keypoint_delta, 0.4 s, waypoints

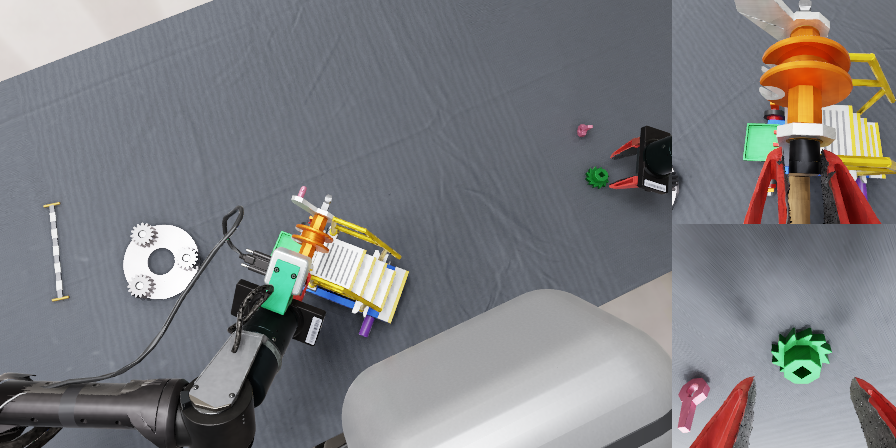R 511 869 310, -24 97 6, -19 1 -98, 53. L -52 658 86, 25 71 66, 93 0 -35, 16. Camera 923, 0 97 23, 100 0 0

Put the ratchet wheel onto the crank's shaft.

R490530503501500502499499493 L500500500485500506515500494
